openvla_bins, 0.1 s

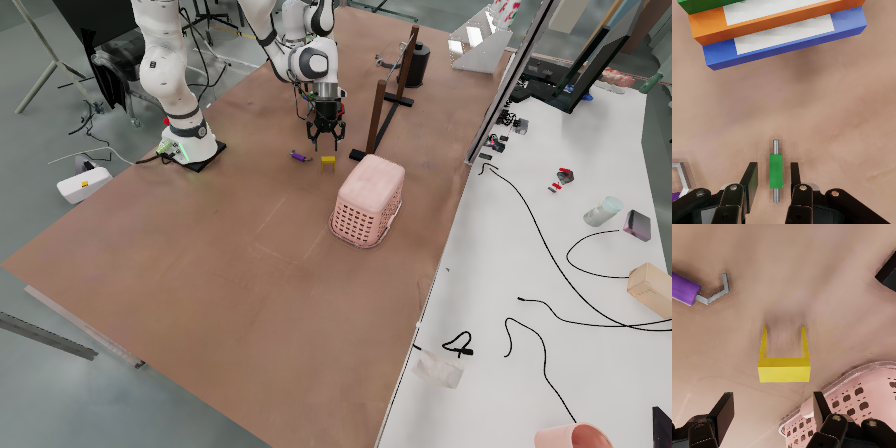R -37 -276 1135, 0 92 39, 99 -4 10, 70. L -158 -645 1478, 8 73 68, -83 42 -36, 30. Camera 871, 6 -58 -81

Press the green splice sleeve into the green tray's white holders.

128 128 128 128 128 128 204 128 130 131 128 128 128 87
